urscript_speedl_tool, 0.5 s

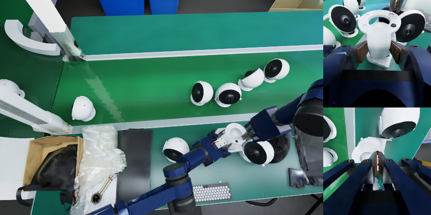R 332 611 147, -3 100 -3, 30 -3 -95, 3. L 264 661 142, 69 63 37, 49 -1 -87, 44. Camera 780, 1 92 40, 100 -1 0

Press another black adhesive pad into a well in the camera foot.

speedl(in_tool([0.004, -0.009, 0.000, 0.00, 0.00, 0.00]), a=5) # right
rq_move(253) # right
speedl(in_tool([0.000, 0.000, 0.000, 0.00, 0.00, 0.00]), a=5) # left
rq_move(125) # left
